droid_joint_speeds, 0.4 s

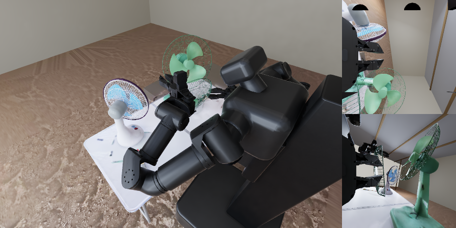R joints 46 -38 -31 -105 -101 49 54, 303 -290 243, 62 77 18, 26 2 -97, 36. L joints -43 50 -46 -154 79 31 69, 430 23 468, 93 -34 -10, -35 -94 -2, 24. Camera -74 558 945, 46 -53 -71, -76 -65 0

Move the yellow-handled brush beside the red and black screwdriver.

[-0.17, 0.20, 0.28, -0.02, 0.89, -0.62, 0.51, 1.00, 0.22, -0.18, -0.30, 0.07, -0.60, -0.01, 0.24, 0.77]
